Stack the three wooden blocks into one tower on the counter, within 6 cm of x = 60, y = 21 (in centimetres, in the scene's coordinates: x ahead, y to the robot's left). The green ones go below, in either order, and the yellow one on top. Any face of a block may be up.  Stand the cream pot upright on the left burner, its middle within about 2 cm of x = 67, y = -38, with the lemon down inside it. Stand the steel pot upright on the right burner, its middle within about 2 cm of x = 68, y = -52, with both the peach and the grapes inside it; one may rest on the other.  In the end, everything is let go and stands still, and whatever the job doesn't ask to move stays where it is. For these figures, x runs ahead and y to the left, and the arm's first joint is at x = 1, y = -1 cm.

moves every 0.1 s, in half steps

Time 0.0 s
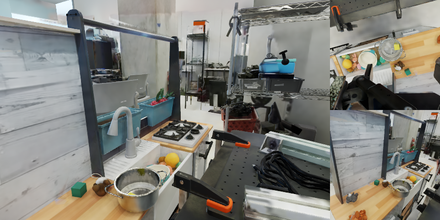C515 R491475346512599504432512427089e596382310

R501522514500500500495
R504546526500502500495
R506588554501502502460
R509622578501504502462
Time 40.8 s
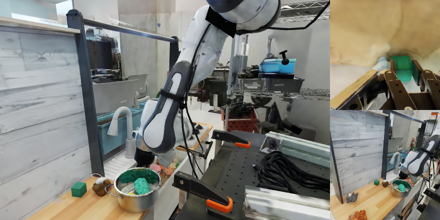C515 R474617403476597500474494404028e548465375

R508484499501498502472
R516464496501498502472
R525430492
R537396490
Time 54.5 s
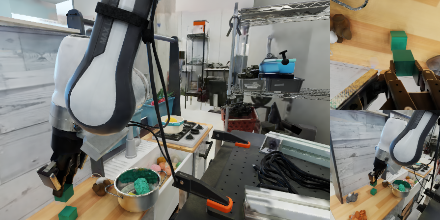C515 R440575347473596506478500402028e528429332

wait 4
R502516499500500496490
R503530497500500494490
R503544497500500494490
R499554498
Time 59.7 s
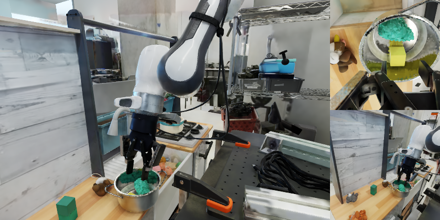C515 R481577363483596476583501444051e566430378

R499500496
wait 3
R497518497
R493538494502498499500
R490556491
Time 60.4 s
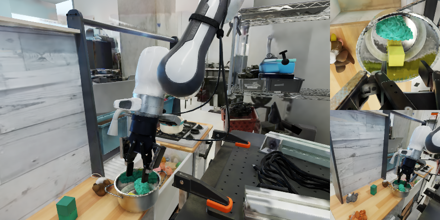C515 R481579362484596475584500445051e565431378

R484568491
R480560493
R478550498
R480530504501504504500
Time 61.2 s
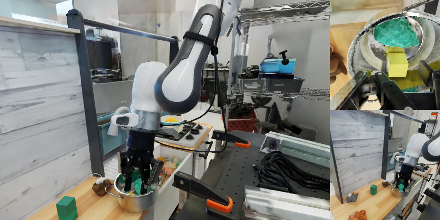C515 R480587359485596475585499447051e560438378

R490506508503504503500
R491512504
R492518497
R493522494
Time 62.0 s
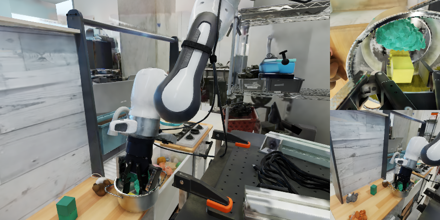C515 R479591359484596476584500446050e557441378

R497500503500502500491
R499500503500502500460
R499500503500500500460
R500500500500500500463
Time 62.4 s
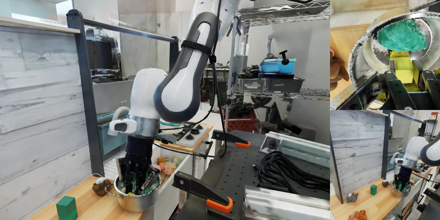C515 R478591359484596476584500445029e557441378

R500500500500500500472
R507480502500500500472
R512462504500500500472
R517426511500510500490
R525392514500522500490
R526358518500542500490
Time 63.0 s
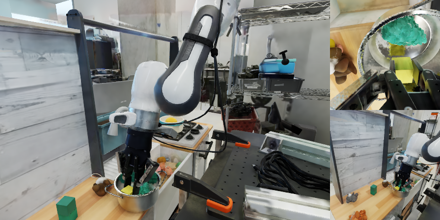C515 R477585361481595477579502439029e560436377

R528338517499558498490
R517350504500564496490
R503370492500564494490
R475410473500566494490
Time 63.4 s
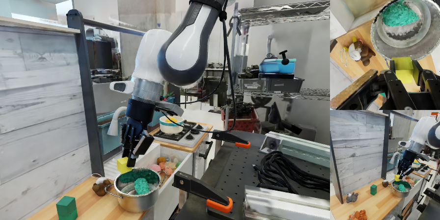C515 R474566364474595484556501417029e563421371

R449444462500568496490
R426476454500572496490
R412494451500574496490
R396510448503576497490
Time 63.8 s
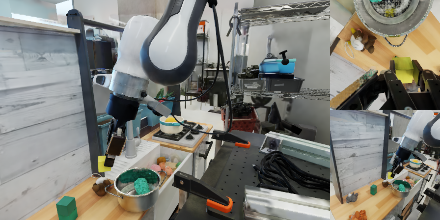C515 R463563356471595493523500403029e551416356

R385522448503576497490
R399524456502560499490
R413528463500544500490
R444530483500530500490
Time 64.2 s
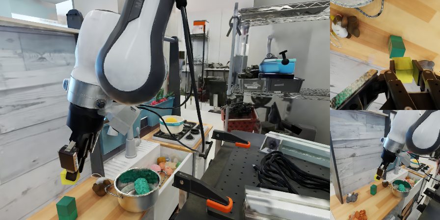C515 R447564346470596503494501400029e537419338

R467530502499520498490
R484524513499514498490
R492518512499508498490
R499514509499506498490
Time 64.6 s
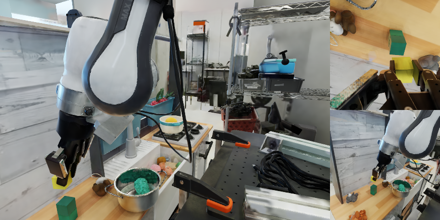C515 R443567346470595505489501401029e533422335

R502510506
R505508502
R505508502
R505508502
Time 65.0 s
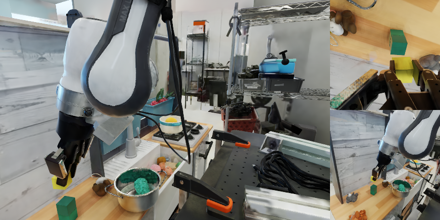C515 R443567347470595505487501401029e533423335

R505506502
R504504500
hold
hold
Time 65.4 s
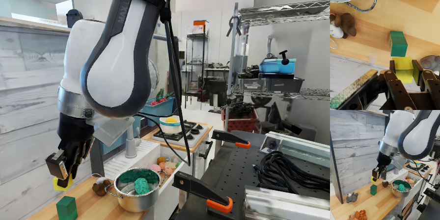C515 R443568347471595505486501401029e533423334

hold
hold
R502514499500500496490
R503528497
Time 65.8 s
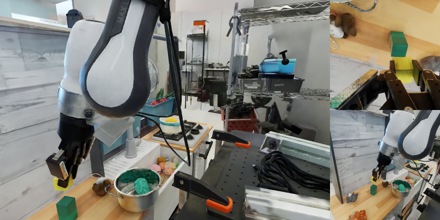C515 R444569347471596505486501401029e532423334

R503542497499502496490
R501550497
R500544500
R496534501
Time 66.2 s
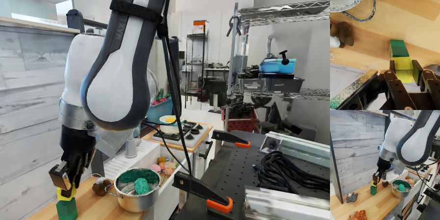C515 R445575346473596504486501401029e530427334

R494518500
R491506499
R491500499
R492498501
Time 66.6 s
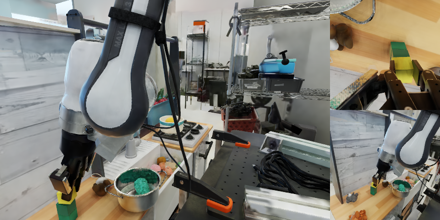C515 R444577346474596504486501401029e529429335

R494498500
hold
R497502499501502502522
R500502500500502500522
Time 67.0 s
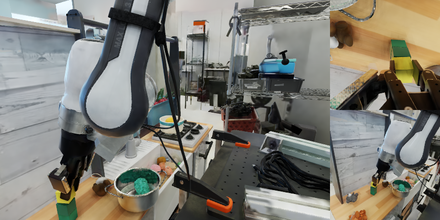C515 R444577347473596505486501401033e529429335

R500502500500502500522
R499500498500502500513
R510472498
R522444496
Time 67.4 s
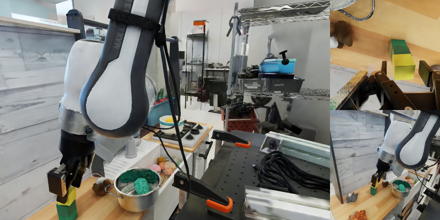C515 R444576346472596505485501401051e530428334

R541418512
R561396530501498497500
R584406572502496495500
R602424606503492492500
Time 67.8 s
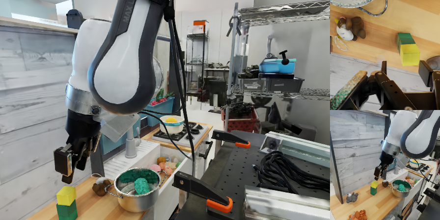C515 R447566353470595507484502401051e535421337

R614458632505488490505
R615486640506486489505
R609514636506484489500
R598532625506482489500
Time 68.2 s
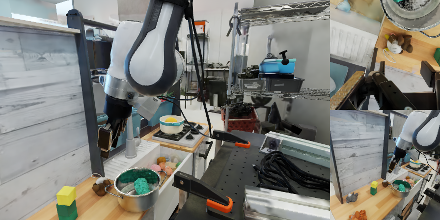C515 R462565377473596510487507401056e543418348

R586554615507482491500
R576574612507482491500
R567590611508482493500
R559600617509482496500
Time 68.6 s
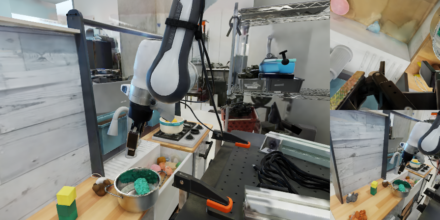C515 R474573393478597512492511401056e546422357

R557604619508482499500
R558604621508482499500
R560604620508484499500
R559602623508484499500
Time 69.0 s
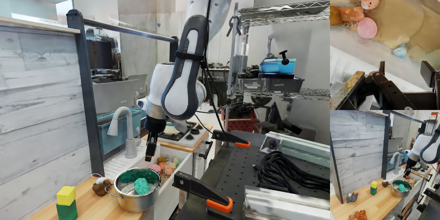C515 R487590413480597516498516401056e549437370

R547586604507486502500
R534572586505488502500
R517550560503490503500
R503532540501492504500
